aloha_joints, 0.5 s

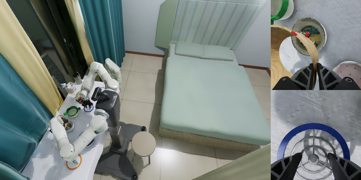R joints 22 -47 -56 -113 65 33 16, 333 -158 47, 3 18 -98, 99 -15 0, 47. L joints 7 -29 -1 -107 5 7 -67, 448 182 166, 24 -19 -95, -74 59 -31, 3. Camera -374 658 1519, 10 -62 -78, -99 -16 0
[0.114, -0.500, -0.016, -1.866, 0.089, 0.126, -1.176, 0.04, 0.384, -0.815, -0.983, -1.969, 1.140, 0.578, 0.282, 0.57]

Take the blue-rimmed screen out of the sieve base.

[0.114, -0.500, -0.016, -1.866, 0.089, 0.126, -1.176, 0.00, 0.324, -0.837, -0.979, -1.932, 1.136, 0.551, 0.254, 0.02]
